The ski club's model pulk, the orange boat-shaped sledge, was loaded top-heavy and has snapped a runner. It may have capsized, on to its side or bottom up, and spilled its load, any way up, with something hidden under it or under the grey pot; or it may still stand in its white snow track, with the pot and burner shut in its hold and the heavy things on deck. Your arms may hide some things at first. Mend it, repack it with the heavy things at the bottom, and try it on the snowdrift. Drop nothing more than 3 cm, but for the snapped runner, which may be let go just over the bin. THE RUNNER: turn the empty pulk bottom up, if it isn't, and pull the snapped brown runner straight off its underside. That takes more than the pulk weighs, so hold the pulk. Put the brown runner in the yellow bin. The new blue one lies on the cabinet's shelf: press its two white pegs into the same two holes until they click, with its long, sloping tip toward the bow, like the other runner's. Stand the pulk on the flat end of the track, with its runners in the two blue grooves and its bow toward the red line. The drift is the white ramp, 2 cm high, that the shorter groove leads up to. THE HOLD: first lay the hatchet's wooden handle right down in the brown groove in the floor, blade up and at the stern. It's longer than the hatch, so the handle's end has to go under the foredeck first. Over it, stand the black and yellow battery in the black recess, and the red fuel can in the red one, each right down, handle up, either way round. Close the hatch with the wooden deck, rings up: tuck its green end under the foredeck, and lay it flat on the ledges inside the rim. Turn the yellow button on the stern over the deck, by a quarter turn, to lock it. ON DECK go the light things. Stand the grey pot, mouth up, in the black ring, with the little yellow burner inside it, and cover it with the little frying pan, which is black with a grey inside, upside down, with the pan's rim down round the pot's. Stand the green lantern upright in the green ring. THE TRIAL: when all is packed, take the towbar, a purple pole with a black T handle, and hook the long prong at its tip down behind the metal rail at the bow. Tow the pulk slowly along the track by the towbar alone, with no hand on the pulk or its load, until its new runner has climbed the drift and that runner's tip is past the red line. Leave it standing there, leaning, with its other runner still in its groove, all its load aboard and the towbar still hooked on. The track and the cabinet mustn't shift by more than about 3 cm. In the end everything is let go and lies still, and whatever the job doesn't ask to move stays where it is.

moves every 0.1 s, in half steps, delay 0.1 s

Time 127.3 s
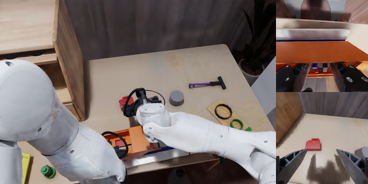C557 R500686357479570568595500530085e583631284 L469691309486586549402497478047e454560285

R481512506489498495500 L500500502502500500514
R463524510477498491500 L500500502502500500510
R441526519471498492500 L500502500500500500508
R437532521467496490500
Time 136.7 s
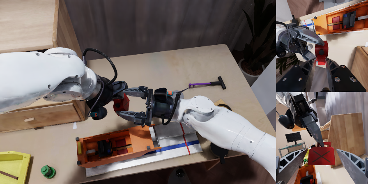C557 R486649334401490509507521598085e600627270 L484645337536588531408539497022e420544264

R557508499498502498500
R569510498498504496500
R563510500498504496500
R560516505495506487500 L498502498
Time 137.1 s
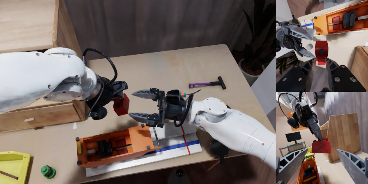C557 R497651334401493511509522597085e605623267 L484645337536588531408539497022e420544264

R565524512492510481500 L498506496502500502490
R561520511494510481500 L501508492
R559522511492510479500 L501508490500498504490
R563528512491510477500 L499508490501498506490
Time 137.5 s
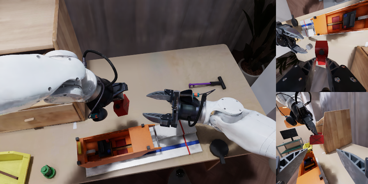C557 R509656336402507517519526595085e610616262 L483646336535588532408538496022e420543264

R559522513492510479500 L501506490
R559522513491510477500 L502512486501498506490
R563526514491510475500 L500516484503496508490
R559522515493510477500 L502516480501498508490
